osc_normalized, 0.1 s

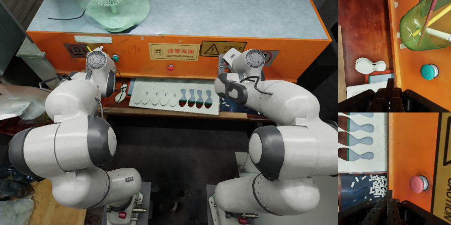R 613 -268 280, 53 0 -85, 85 0 53, 0. L 593 359 280, 53 15 -83, 84 -10 53, 0. Camera -84 21 1107, 47 3 -88, 4 -100 -1

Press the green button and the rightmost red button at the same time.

[0.000, 0.000, 0.000, 0.000, 0.000, 0.000, 1.00, 0.035, -0.007, 0.006, 0.000, 0.000, 0.000, 0.99]
